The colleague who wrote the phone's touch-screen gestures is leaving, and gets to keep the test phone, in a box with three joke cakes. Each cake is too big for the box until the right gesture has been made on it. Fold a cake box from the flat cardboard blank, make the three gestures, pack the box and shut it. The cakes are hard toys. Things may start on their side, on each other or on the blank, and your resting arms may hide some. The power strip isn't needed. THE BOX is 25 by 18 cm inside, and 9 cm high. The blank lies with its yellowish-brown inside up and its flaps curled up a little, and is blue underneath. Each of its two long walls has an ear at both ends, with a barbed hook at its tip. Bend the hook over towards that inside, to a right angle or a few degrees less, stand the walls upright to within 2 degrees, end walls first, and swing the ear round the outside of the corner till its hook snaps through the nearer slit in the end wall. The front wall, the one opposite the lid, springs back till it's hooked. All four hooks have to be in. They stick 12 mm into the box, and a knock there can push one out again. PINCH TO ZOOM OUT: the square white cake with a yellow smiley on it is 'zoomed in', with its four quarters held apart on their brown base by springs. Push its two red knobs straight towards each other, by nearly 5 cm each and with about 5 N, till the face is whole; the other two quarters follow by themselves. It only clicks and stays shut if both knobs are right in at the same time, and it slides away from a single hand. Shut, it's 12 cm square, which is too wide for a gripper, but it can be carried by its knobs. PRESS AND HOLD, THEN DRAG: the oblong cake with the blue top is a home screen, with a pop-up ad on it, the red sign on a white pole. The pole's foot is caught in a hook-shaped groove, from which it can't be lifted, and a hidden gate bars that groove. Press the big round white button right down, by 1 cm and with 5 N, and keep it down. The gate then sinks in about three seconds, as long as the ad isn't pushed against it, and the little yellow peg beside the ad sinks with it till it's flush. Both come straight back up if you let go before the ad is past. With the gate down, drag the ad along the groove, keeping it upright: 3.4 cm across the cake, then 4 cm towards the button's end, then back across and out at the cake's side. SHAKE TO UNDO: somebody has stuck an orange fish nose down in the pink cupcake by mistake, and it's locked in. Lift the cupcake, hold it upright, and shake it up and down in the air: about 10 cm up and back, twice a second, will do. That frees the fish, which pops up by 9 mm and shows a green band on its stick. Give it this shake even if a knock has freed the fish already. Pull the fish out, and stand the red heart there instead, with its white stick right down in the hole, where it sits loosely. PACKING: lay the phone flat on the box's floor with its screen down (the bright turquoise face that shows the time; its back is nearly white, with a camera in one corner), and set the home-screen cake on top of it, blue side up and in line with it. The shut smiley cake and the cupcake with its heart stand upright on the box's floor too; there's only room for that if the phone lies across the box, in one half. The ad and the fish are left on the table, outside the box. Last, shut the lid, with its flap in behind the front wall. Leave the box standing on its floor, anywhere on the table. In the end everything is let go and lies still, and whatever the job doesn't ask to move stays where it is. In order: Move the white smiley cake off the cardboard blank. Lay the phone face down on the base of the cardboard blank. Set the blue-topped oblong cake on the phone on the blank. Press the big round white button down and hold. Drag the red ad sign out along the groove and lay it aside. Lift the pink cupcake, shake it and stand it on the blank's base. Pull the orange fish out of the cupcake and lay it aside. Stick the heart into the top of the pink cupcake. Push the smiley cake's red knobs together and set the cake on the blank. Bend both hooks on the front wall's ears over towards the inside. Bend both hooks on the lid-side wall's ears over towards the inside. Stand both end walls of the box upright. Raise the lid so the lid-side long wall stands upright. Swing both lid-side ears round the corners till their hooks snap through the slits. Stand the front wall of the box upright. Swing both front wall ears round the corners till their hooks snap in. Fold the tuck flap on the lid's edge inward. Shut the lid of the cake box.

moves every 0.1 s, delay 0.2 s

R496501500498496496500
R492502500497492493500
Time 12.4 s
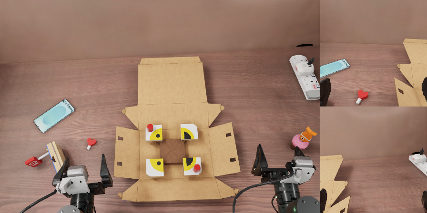C562 R575678309504502600600508496096 L441679303491509599599496509097

R483502500494484485500
R474501499491477478500
R466497498491469472493
R460490498494464469493
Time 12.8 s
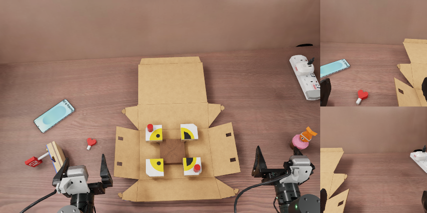C562 R574681309499509600600501501096 L441679303491509599599496509097

R456491497494461468492
R454492496495459468495
R456491496497459467494
R457490497498459467500
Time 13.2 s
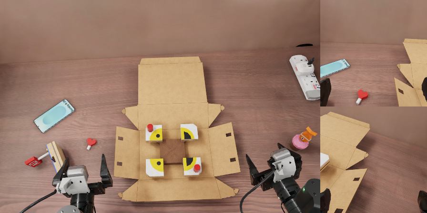C562 R565685308473529592592479534087 L441679303491509599599496509097

R462491499499461466495
R469492501500463466500
R473494503500465466494
R475496504500466467500
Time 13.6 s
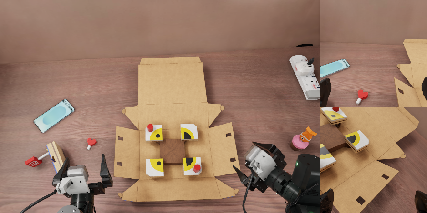C562 R552686306451552569561464571081 L441679303491509599599496509097

R475497505500466467494
R476498506499467468500
R477498507499467469495
R478499507499468469500
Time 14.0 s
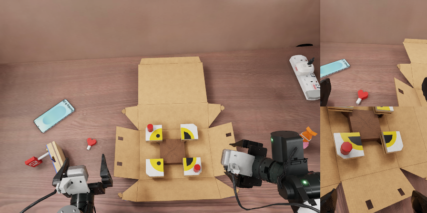C562 R542688305448572546522460589074 L441679303491509599599496509097

R478498508499468470495
R478499508498468471500
R478500509497469472494
R478500508497469473500
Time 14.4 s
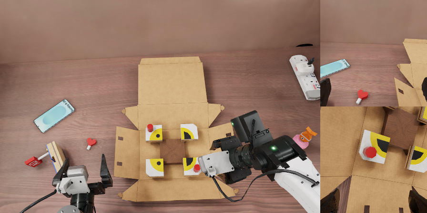C562 R532691303465592516471473592068 L441679303491509599599496509097

R481500509498474478500
R484499509499478482500
R488498508500483486500
R490497507501486490500
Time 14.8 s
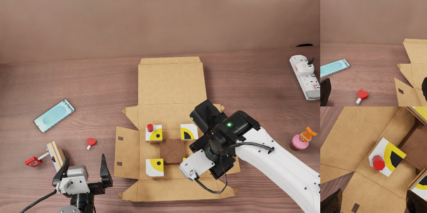C562 R524693303489599500439493579063 L441679303491509599599496509097

R493497506502491494500
R496497506502495497500
R497497505502497498500
R497497504501497499500
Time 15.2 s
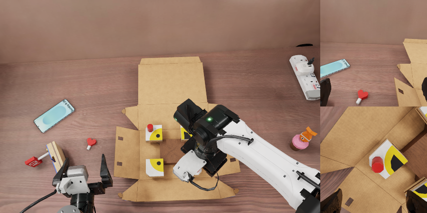C562 R521693303500600498430501571063 L441679303491509599599496509097

R496497504
R496497504
R496497503
R496497503
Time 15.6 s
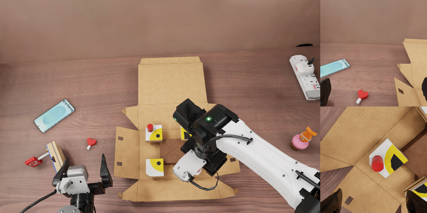C562 R522693304501600498429502571063 L441679303491509599599496509097

R496497503
R496497503
R496497503
R496497503
R497498502
R498499501
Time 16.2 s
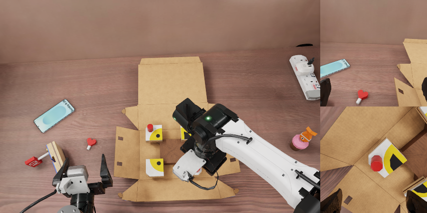C562 R521693304501600498429502570063 L441679303491509599599496509097

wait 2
R502510500
R504522500
R508535498500500499500
R512543496499500497500
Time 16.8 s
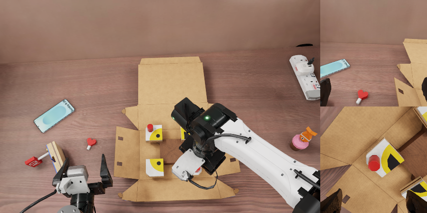C562 R520693305500600500428500569063 L441679303491509599599496509097

R512539495498500497500
R511535495497500497500
R509532495497500497500
R509531495497501497500
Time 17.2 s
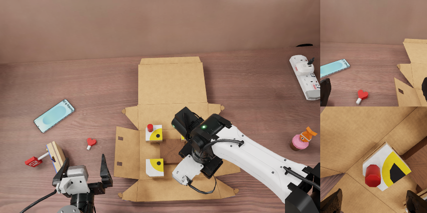C562 R521703305500600501427500568063 L441679303491509599599496509097

R509527495498501498500
R509524495498501498500
R506511497499502499500
R502502499500502501500
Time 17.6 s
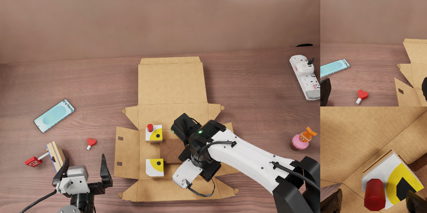C562 R521712305502600500426501567063 L441679303491509599599496509097

R502499500
R502499500
R503500500
R503500500
R503500500
R503500500
R503499500
R503500500
R503500499
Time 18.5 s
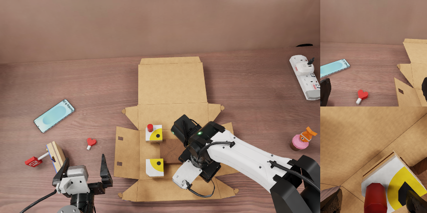C562 R521714305502600500426501567063 L441679303491509599599496509097

R503500499
R503500499
R503500499
R502499499
R501498499
R500498500
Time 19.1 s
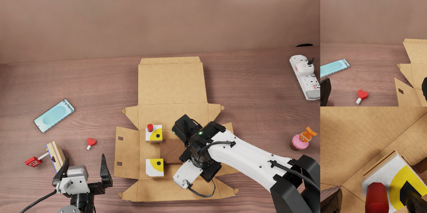C562 R522714305502600500427501568063 L441679303491509599599496509097

hold
hold
hold
R500500499500500500460
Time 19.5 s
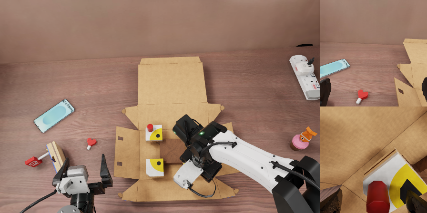C562 R522714305501600500427501568063 L441679303491509599599496509097

R500500499500500500460
R500500499500500500460
R500500499500500500476
R500500498500500500480
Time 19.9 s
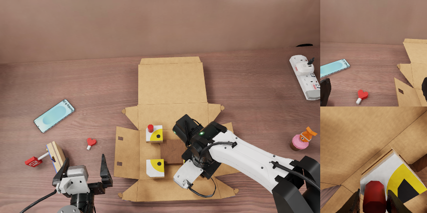C562 R522714305501600501427500568022 L441679303491509599599496509097

R500500498500500500481
R500500499500500500481
hold
hold
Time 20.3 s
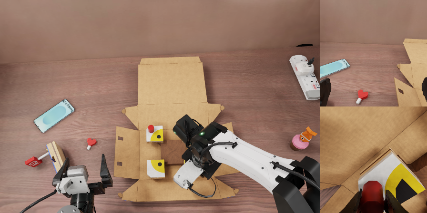C562 R522714305501600501427500568020 L441679303491509599599496509097

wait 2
R498486501501500500490
R497472503502500501490
R505459511503507502490
R510451523506513504490
R528446536507525505490
R544445543506534504490
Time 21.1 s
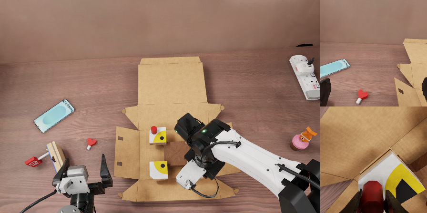C562 R524710303504600497428505569020 L441679303491509599599496509097

R555454546505540503490
R556463547504542502490
R556480545502542501490
R556495545500542501490
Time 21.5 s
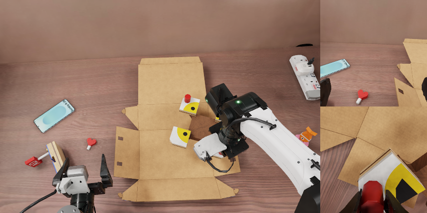C562 R540695314502600499455502589020 L441679303491509599599496509097

R557513543499542501490
R557521542500542501490
R549521538501537501490
R542519537502532501490
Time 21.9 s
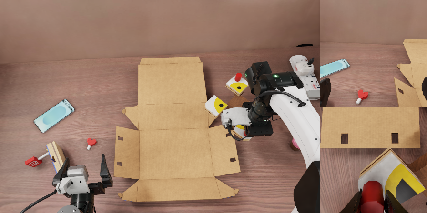C562 R564693328502600497506502600020 L441679303491509599599496509097

R527512528502523501490
R517507523503516501490
R507501517503509501490
R502498515504504501490
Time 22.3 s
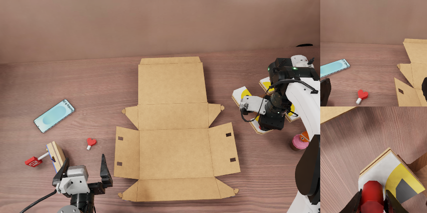C562 R578700335501600496538504592020 L441679303491509599599496509097

R501498513503502501490
R500498512503501501490
R501498512
R501498512
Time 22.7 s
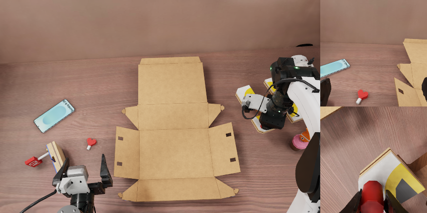C562 R579700336501600496543503590020 L441679303491509599599496509097

R501498512
R501498512
R501498512
R500499509
R500500505
R499500503
R500500502
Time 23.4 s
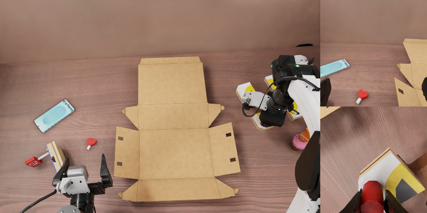C562 R579700339500600498543502590020 L441679303491509599599496509097

R500500502
hold
hold
R500500502
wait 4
R500508500502500502490
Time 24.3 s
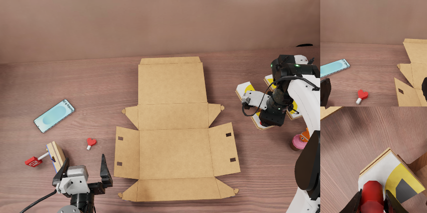C562 R579700339500600498543501590020 L441679303491509599599496509097

R500515499504501505490
R500523494504500506490
R499524487502500507490
R497519488502499505490
R496514490501497504490
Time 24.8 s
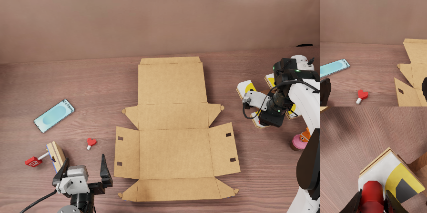C562 R580706342497600505546498589020 L441679303491509599599496509097

R495511490500497502490
R496510490499497501490
R496506491499497500490
R495502493499497500490
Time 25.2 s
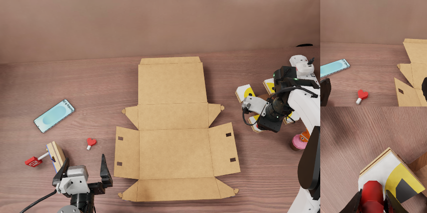C562 R580712341493600506546497588020 L441679303491509599599496509097

R496500494
R496500494
R496500494
R496500494
R497500494
R497500494
R497500494
R498500494
R497500494
R497500494
R498500494
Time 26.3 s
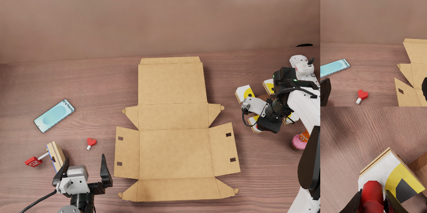C562 R580713341493600507546497589020 L441679303491509599599496509097

R498500494
R498500494
R496500492498498500490
R495500489498497500490
R496500490498497500490
R496500491498497500490
R497498494499498500490
R498498497500499500490
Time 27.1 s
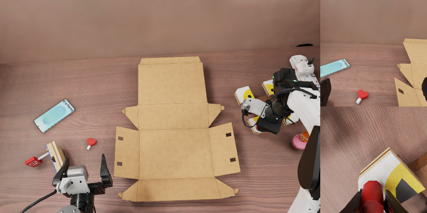C562 R580713341493600506546498589020 L441679303491509599599496509097

R498498497
R498498497
R498498497
R498498497
R498498497
R498498497
R498499497
R498498497
R498499497
R498499497
R498499497
R498499497
R498499497
R498499497
R499499498
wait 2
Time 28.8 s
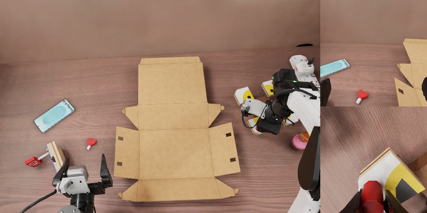C562 R580713340493600505545498589020 L441679303491509599599496509097

hold
R500501500
R500504500
R500504500500500500526
R500503500500500500526
R500503500500500500520
R499503500
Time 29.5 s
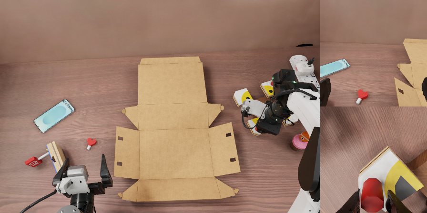C562 R580713340493600506545498589034 L441679303491509599599496509097

R499504500
R500504500
R500504499
R500504499
R500504499
R500504499
R500504499
R500503499
R500503500
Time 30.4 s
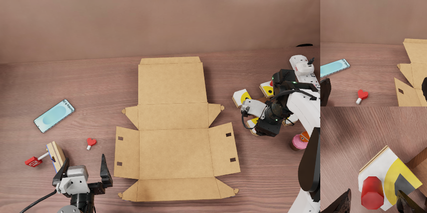C562 R580713340494600506545497589044 L441679303491509599599496509097

R500503500
R500503500
R500503500
R500503500
R500503500
R500503500
R500503500
R500503499
R501488501500500500500 L494497506497502502500
R502474503502500500500 L488495512494505504500
R504457503503500499500 L476496525486512508500
R506443506506500499500 L473489535482521511500
R501447498506510500500 L472489543478530512500
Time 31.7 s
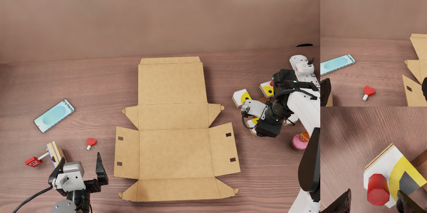C562 R580711338493600504544500590044 L435682306488517598599497513097

R495458489504520501500 L474488545479536513500
R488468477502532502500 L471489546481537516500
R483474470500540503500 L467490546484536519500
R481476466500545504500 L458499549486534521500
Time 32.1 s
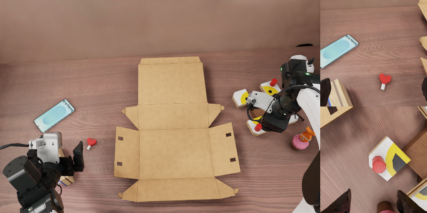C562 R579696336494599509552496585044 L421686318507552585600498493097

R484475467500549503500 L450511551485532522500
R487475469500550503500 L449526550484531521500
R489476472500550502500 L449535548484530521500
R492480476500546502500 L453539546484528520500
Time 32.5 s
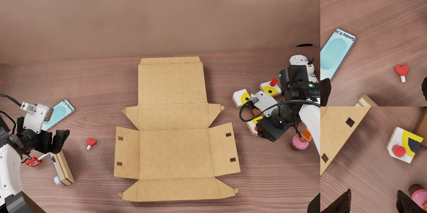C562 R572687325494599513580497559044 L408691333526575561592499461097

R494484480500541502500 L455540544484527519500
R498489486500532501500 L463534538486524517500
R501493490499525500500 L467529532489520515500
R503497495499517499500 L474519522493514512500
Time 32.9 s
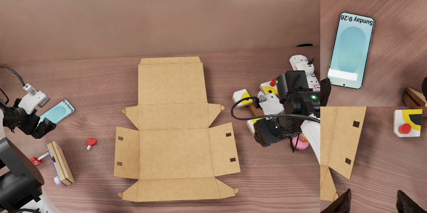C562 R568680317495599516597501524044 L393704346528590533579498438097

R505500498499511499500 L480512516496510509500
R505500499499507498500 L489506509499506506500
R505500499499504498500 L494503507501504504500
R505500499499504498500 L499502504501503502500
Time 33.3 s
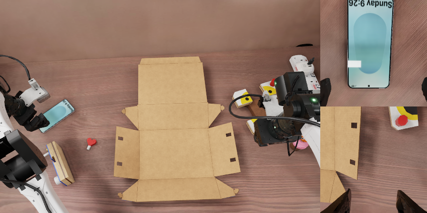C562 R567679316496599517599502510044 L385711352523595519570497429097

R505499499499503498500 L501502505
R505499499499503498500 L502503504
R505500499499503498500 L502502504
R505500499499503498500 L502502504
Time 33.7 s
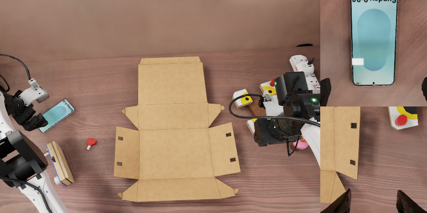C562 R567679316496599517600502509044 L384711352521596518569499427097

R505499499499503498500 L502502504
R505499499499503498500 L502502504
R505499499499503498500 L502502504
R505499499499503498500 L502502504
R505499499499503498500 L503502504
R504499500500503498500 L502502504
R503499501 L502502504
R503499501 L502502504
R502499501 L502502504
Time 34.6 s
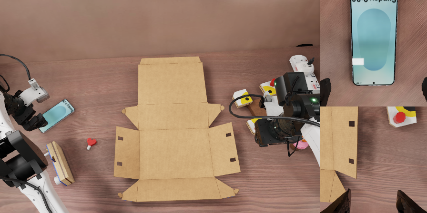C562 R568679315497599516600501508044 L384711352521596518569499427097

R501499501 L502502504
L503502504
L502502504
L502502504
L502502504
L502502504
L502503504
L503502504
L502502504
L503510505
L504517505502501499500
L507525505
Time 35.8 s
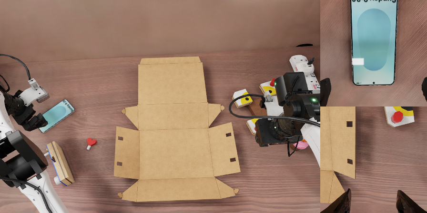C562 R568679315499599516600500506044 L384711352521596519569499427097

L512524503
L512516508501501499500
L514515509
L512514509501500499500
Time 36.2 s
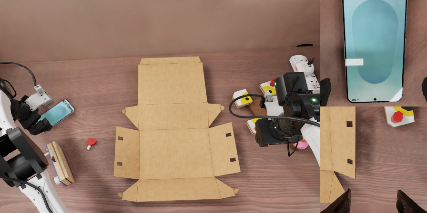C562 R568679315499599516600500506044 L384721353521596518568498427097

L512517505
L505507504
L500500502501499499500
hold
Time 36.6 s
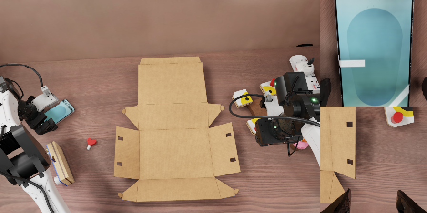C562 R568679315499599516600500506044 L387726355521596519567500426097

hold
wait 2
L501500500500499498460
L501500501500499499460
L501500502500499499460
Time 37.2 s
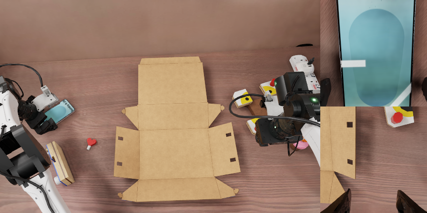C562 R568679315499599516600500506044 L387726356521596519567500426087

L501501501501500499460
L500501501501500499460
L501501500500500499460
L502501501
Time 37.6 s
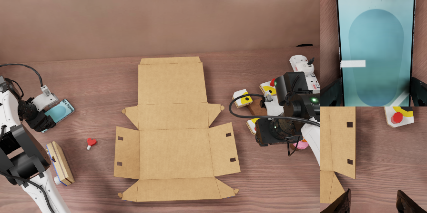C562 R568679315499599516600500506044 L387726356521596519568500426070

L502501501
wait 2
R497500502500500503500 L500488502
R493499505500501507500 L499476504502500500490
R487499509500501513506 L507462506503498498490
R482501512499502519506 L516453506503497495490
R474501514499502526508 L542456497498493486490
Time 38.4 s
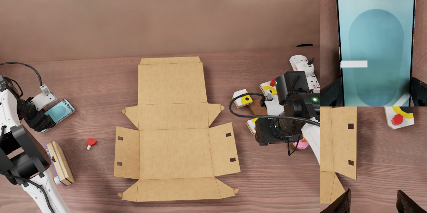C562 R568678316497598517600502506045 L387723355522596517568498427070

R467499515500502531506 L564459494496490479490
R462498515500502534509 L580456488493488473490
R460498513499502536506 L585449487493485470490
R458500510498502537509 L583445489494483470490
